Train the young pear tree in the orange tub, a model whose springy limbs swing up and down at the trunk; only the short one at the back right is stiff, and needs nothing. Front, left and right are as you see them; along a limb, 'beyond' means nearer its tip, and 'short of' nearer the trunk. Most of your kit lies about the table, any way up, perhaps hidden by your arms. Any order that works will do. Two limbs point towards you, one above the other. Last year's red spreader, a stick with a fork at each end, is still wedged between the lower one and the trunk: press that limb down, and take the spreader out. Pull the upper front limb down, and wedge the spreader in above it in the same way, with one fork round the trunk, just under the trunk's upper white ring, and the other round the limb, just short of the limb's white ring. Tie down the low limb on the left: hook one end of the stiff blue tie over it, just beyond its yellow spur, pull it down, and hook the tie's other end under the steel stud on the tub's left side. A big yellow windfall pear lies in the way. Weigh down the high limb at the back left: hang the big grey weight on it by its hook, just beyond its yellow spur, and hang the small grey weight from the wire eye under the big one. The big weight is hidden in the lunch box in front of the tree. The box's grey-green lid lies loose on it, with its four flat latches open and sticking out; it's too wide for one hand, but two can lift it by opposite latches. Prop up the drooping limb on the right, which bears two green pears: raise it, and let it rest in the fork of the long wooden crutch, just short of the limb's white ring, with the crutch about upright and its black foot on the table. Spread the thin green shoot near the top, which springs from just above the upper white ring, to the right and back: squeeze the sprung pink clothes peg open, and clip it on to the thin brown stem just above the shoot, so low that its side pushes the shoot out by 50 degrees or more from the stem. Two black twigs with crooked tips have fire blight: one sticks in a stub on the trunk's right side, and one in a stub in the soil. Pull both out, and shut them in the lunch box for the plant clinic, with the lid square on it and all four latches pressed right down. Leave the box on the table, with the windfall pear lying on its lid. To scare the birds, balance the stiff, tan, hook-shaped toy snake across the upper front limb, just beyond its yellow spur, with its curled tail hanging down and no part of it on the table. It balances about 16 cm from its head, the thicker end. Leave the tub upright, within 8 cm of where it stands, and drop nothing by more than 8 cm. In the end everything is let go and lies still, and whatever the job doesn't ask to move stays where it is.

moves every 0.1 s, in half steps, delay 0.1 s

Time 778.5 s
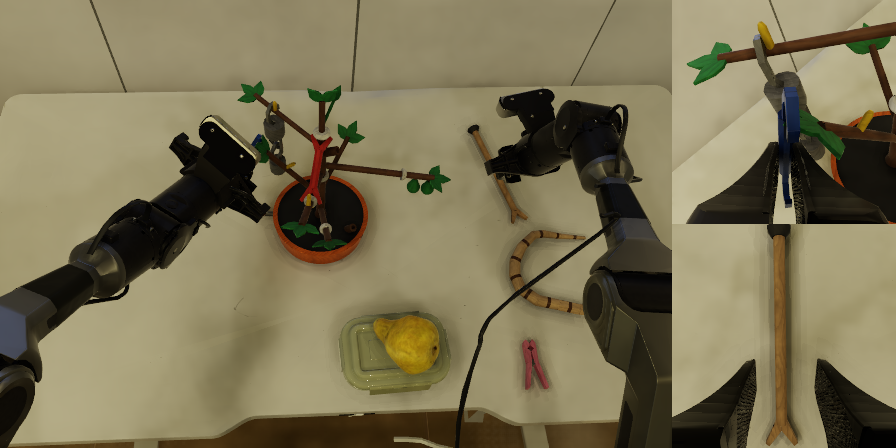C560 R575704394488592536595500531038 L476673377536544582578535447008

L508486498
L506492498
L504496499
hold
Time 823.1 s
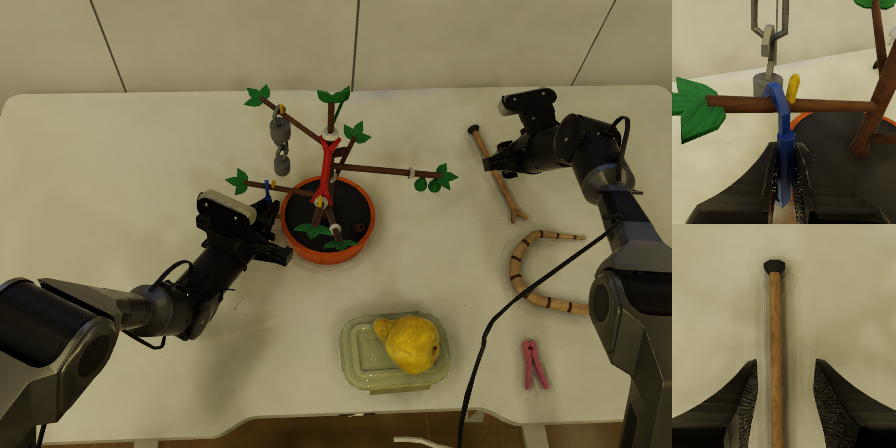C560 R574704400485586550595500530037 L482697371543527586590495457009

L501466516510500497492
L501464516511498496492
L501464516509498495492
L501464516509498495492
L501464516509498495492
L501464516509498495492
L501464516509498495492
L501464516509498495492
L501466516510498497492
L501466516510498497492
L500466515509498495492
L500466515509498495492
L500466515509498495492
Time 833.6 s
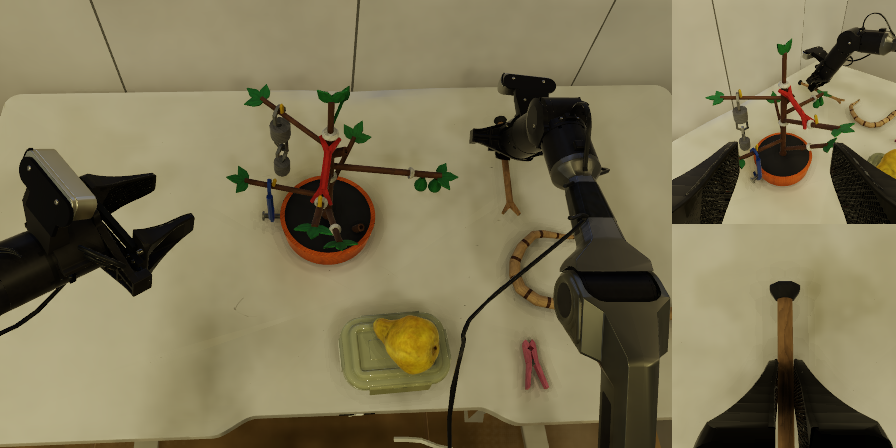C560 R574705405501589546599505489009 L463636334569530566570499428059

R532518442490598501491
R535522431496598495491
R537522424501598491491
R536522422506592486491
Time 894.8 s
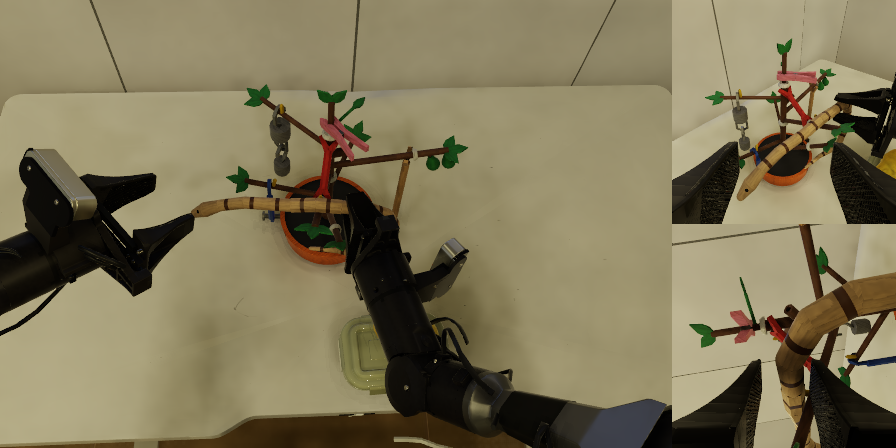C560 R510661349469507595490599489034 L463636334569530566570499428059

R503516497497500497505
R502512499496500499500
R502512499
R501512497
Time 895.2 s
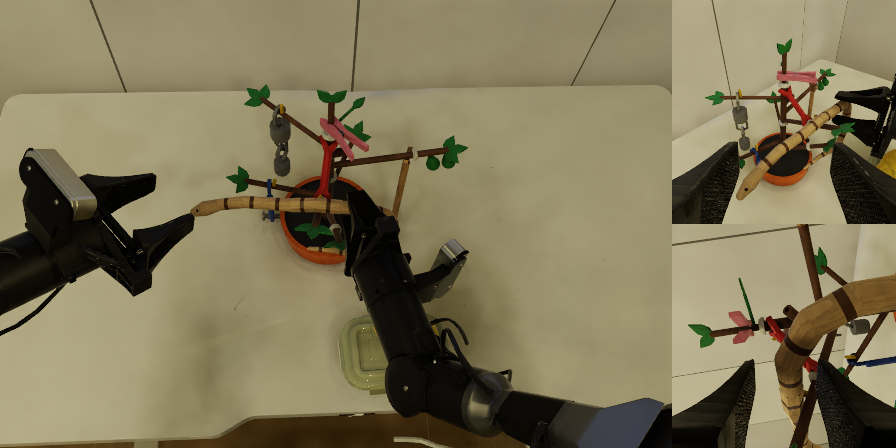C560 R510661349469507595490599490040 L463636334569530566570499428059

R501512497
R501512497
R501512497
R501512497
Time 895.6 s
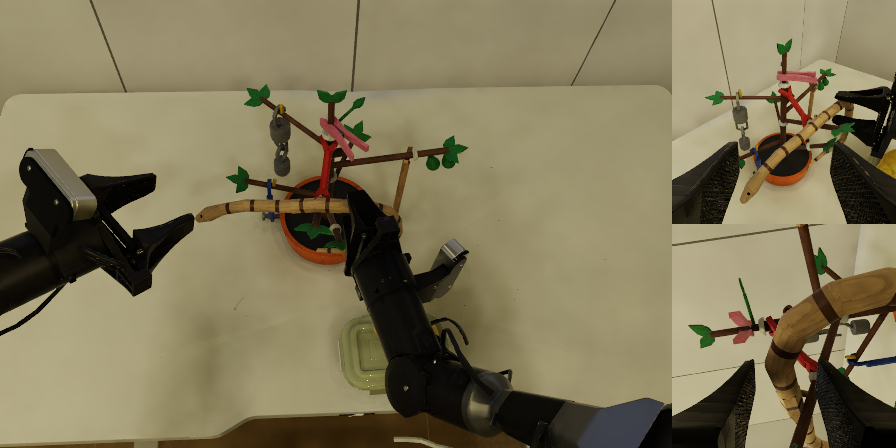C560 R510661349469507595490599490040 L463636334569530566570499428059

R501512497
R501510497
R502510499
R502508499
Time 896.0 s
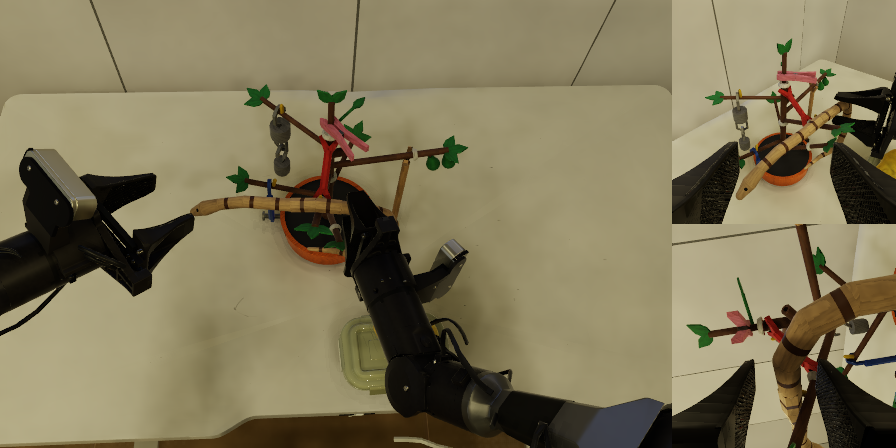C560 R510661349469508595490599489040 L463636334569530566570499428059

R502506499
R502506499
R502506499
R502506499
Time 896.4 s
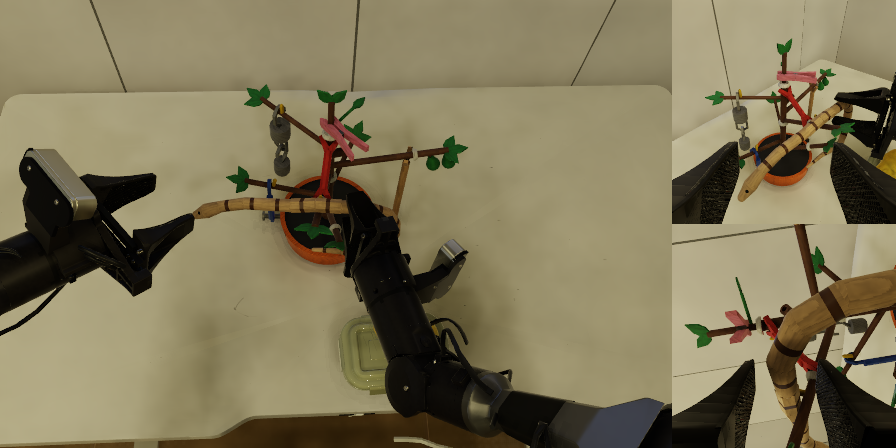C560 R510661349468508595490599489040 L463636334569530566570499428059

R504506499
R502506499
R502504499
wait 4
R502502499500502500515
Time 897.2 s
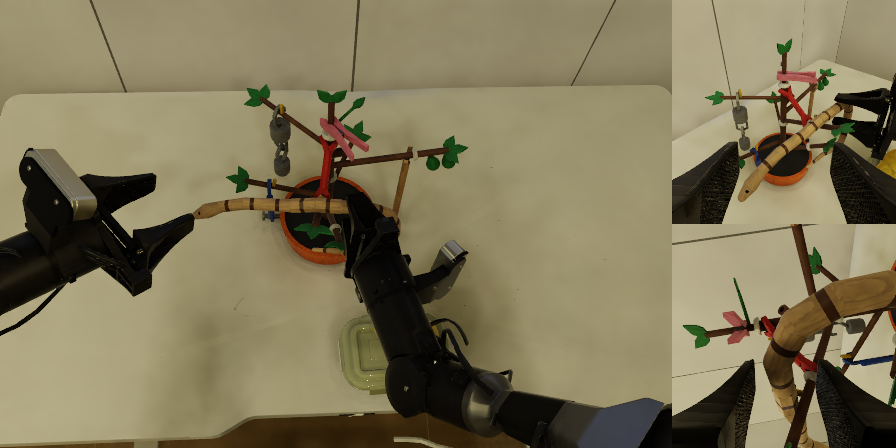C560 R510662349469508595490599488040 L463636334569530566570499428059

R502502499500500500515
R500500500500500500509
hold
hold
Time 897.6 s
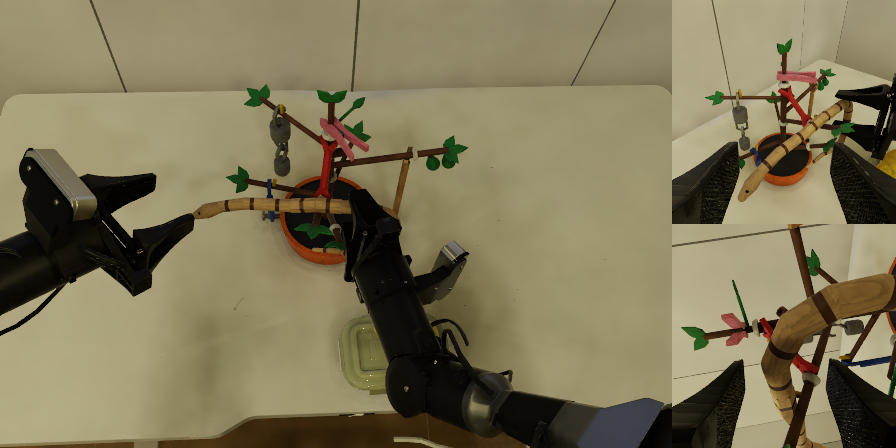C560 R511662349469509595490599488054 L463636334569530566570499428059

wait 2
R505496488501500497500
R509490476
R515486455
R518480444
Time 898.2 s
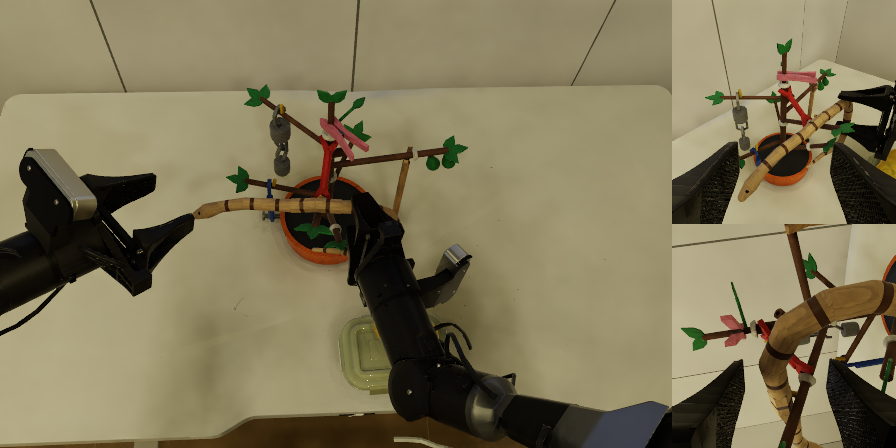C560 R512662346469510595492599487054 L463636334569530566570499428059

R514482456
R515480462
R514478464
R514476464
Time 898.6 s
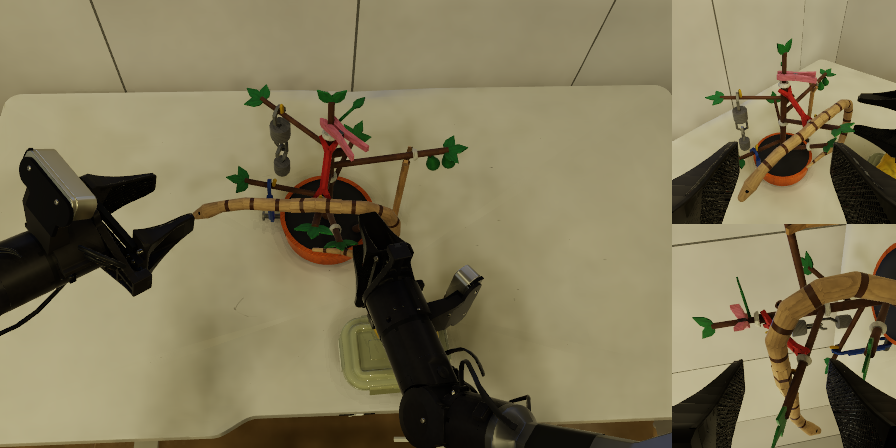C560 R514661339469511594492599486054 L463636334569530566570499428059

R513478469
R511482476
R511484480
R511484482
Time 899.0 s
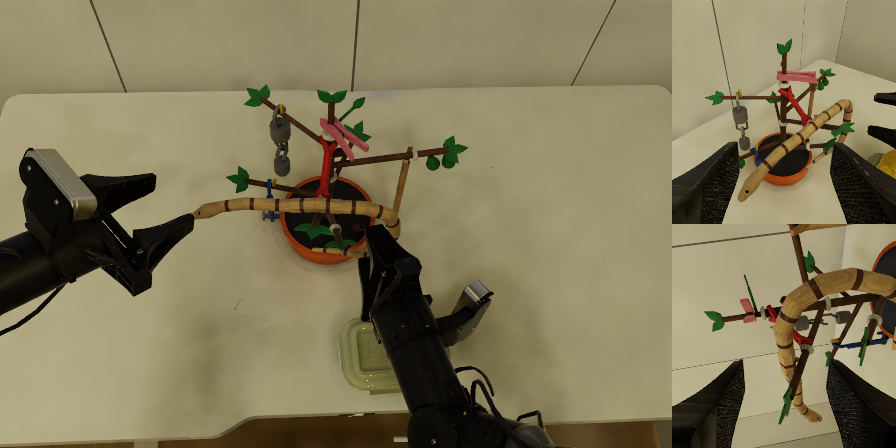C560 R515659335469510594492599486054 L463636334569530566570499428059

R509484482
R507484483
R503488491
R499492498
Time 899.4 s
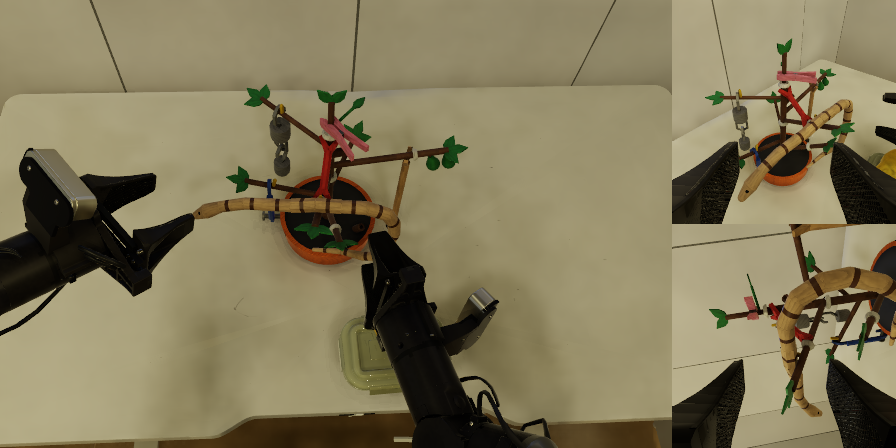C560 R516659333469510594492599487054 L463636334569530566570499428059

R501492502
R501492502
R500492500
R500492500
R500492500
R500492500
R500492500
R500492500
R500494500
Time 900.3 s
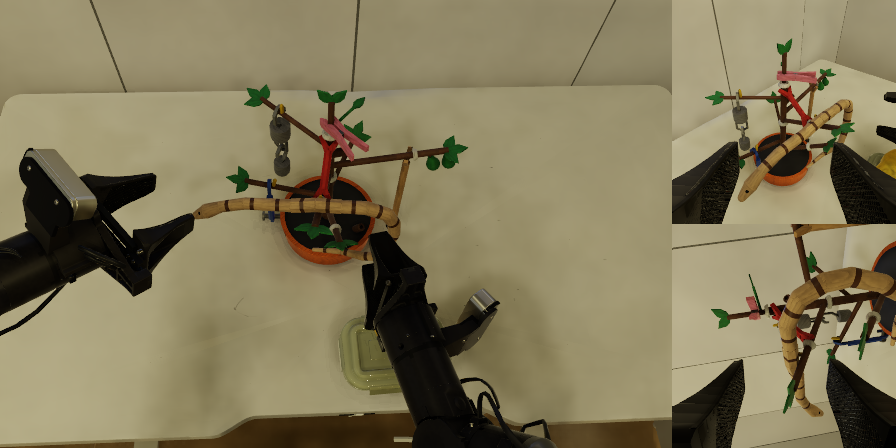C560 R516658332469510595492599487054 L463636334569530566570499428059

R500494500
R500494500
R500494500
R498494501
R498496501
R500496500
R500496500
hold
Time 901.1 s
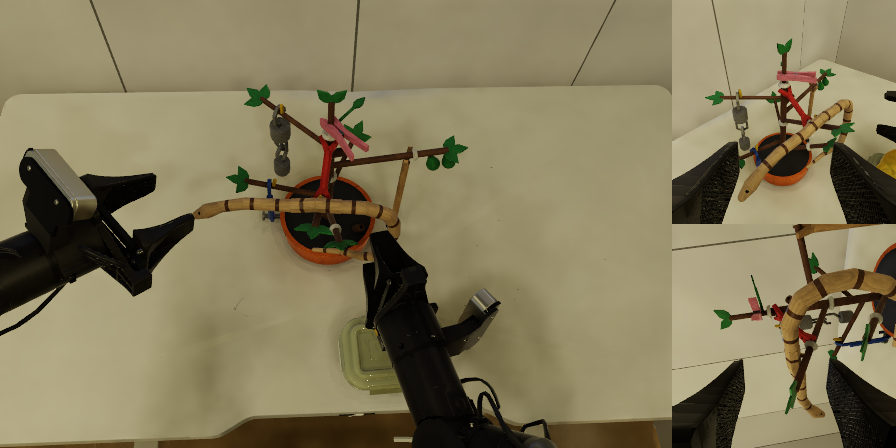C560 R516658333470509595492599488054 L463636334569530566570499428059

hold
hold
hold
hold
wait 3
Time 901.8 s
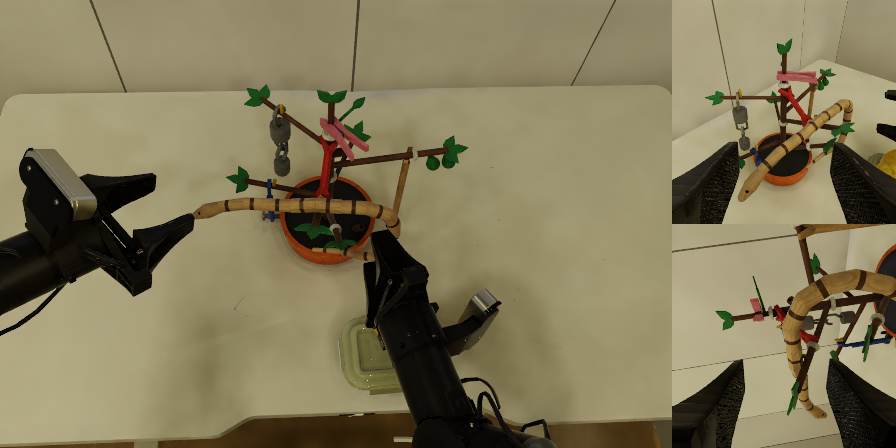C560 R517658333470509595491599488054 L463636334569530566570499428059

hold
hold
hold
hold
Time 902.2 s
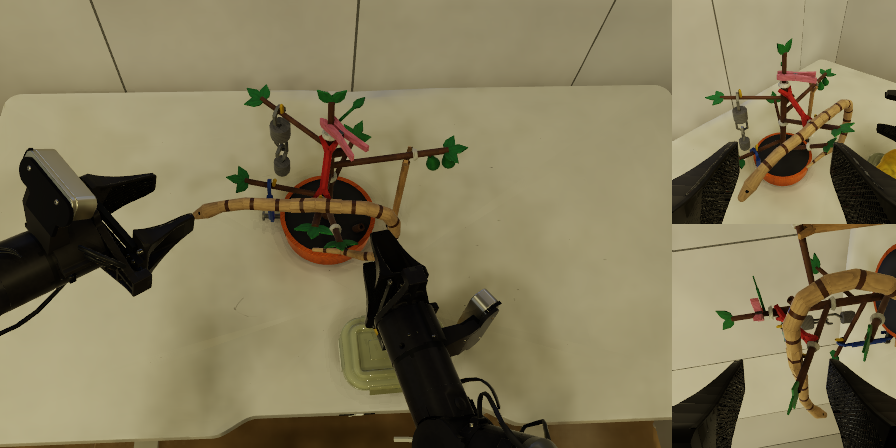C560 R516658333470509595491599488054 L463636334569530566570499428059

hold
hold
hold
hold
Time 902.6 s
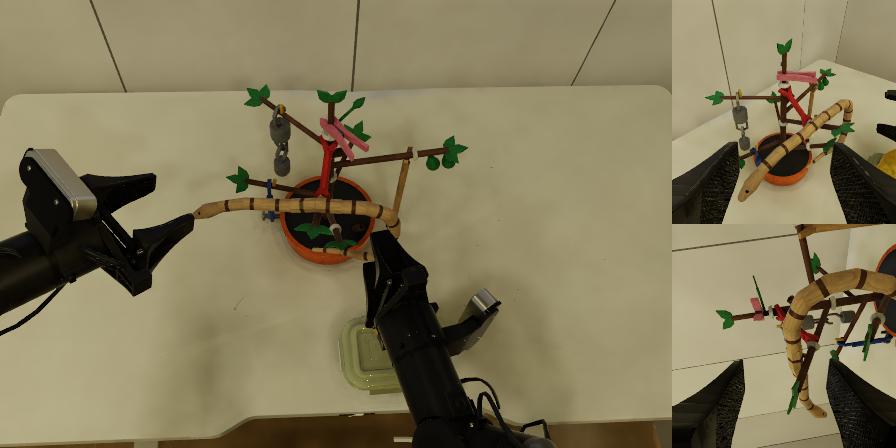C560 R516658333470508595491599488054 L463636334569530566570499428059

done
